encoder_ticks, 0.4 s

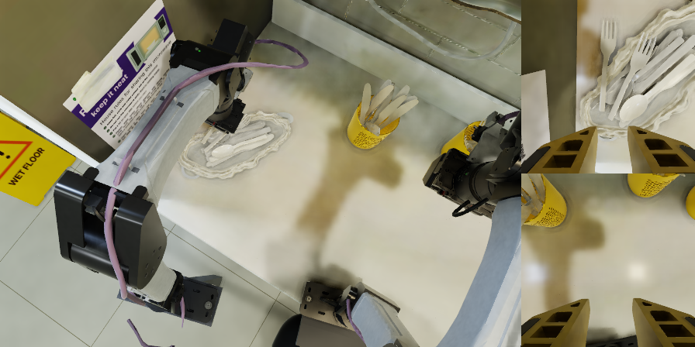R joints -15 74 78 -77 -1 0, 233 -298 219, 26 -11 -96, -42 -91 -1, 34. L joints -5 102 86 -66 -10 6, 357 120 131, 18 12 -98, -33 -93 -18, 23. Camera 63 12 760, 28 1 -96, 9 -100 1
1880,2892,2938,1169,2038,2043,34,1991,3213,3032,1301,1939,2111,23

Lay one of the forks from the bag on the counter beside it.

1807,2867,2936,1171,2007,1949,39,1992,3329,3091,1295,1910,2137,22
